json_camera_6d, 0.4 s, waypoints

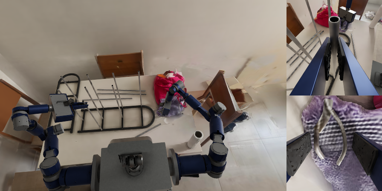R 174 126 1342, -6 53 85, 24 -82 52, 61. L -334 55 944, 73 -4 68, 49 73 -48, 9. Camera 1228, -3 -54 -84
{"right": {"position": [0.174, 0.126, 1.342], "rotation": [-0.969, -0.234, 0.074, 0.238, -0.817, 0.525], "gripper": 0.061}, "left": {"position": [-0.334, 0.055, 0.944], "rotation": [0.474, -0.682, -0.557, 0.488, 0.730, -0.478], "gripper": 0.009}}

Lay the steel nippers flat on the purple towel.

{"right": {"position": [0.174, 0.120, 1.332], "rotation": [-0.970, -0.232, 0.075, 0.236, -0.817, 0.526], "gripper": 0.060}, "left": {"position": [-0.334, 0.055, 0.944], "rotation": [0.475, -0.681, -0.557, 0.488, 0.731, -0.477], "gripper": 0.000}}
